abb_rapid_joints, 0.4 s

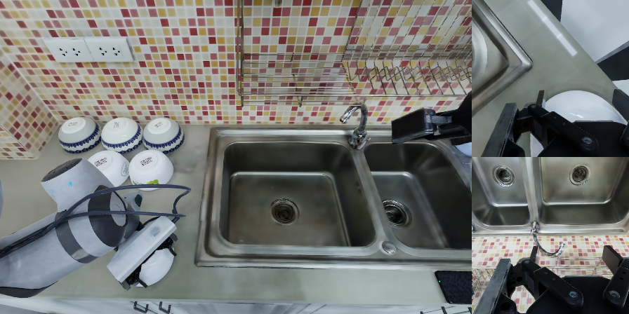R joints -3 -63 -8 -160 -4 127 -6, 351 -307 392, 49 -1 -87, 1 100 0, 88. L joints 4 -10 -10 -172 -37 145 -24, 232 182 36, -23 -30 -92, -79 61 0, 88. Camera 73 -24 695, 62 3 -79, 3 -100 -2
T_ROB_R: MoveAbsJ [-2.6,-63.3,-8.1,-160.0,-4.4,126.6,-5.9], vmax, fine, tool0;
T_ROB_R: g_MoveTo 87.6;
T_ROB_L: MoveAbsJ [3.8,-9.8,-10.3,-172.3,-37.4,145.1,-23.8], vmax, fine, tool0;
T_ROB_L: g_MoveTo 88.0;

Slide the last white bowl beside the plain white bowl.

T_ROB_L: MoveAbsJ [12.3,-6.6,-5.5,-170.9,-24.2,151.1,-20.5], vmax, fine, tool0;
